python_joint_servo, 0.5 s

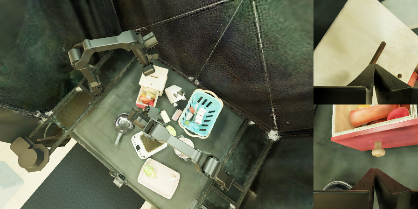R joints 15 129 112 -39 19 74, 35 103 106, 31 53 -79, 29 -84 -45, 0. L joints 39 95 82 -61 21 1, 265 216 157, 2 -44 -90, -61 -72 34, 0. Camera -68 -57 971, 22 15 -96, 58 -82 0
right.servo_j([0.258, 2.253, 1.948, -0.685, 0.329, 1.293])
right.gripper.move(0.000)
left.servo_j([0.681, 1.652, 1.425, -1.061, 0.364, 0.018])
left.gripper.move(0.000)

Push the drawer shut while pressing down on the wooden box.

right.servo_j([0.264, 2.268, 1.955, -0.674, 0.343, 1.262])
